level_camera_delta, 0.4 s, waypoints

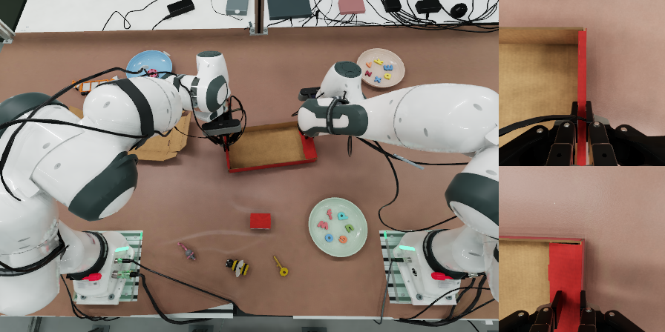R 210 892 431, -9 100 -3, 98 9 15, 24. L -105 891 383, 5 90 -42, -99 -1 -14, 10. Camera 938, -2 94 33, 100 2 0

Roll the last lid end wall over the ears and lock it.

R498518506503499490494 L500498502500500500490
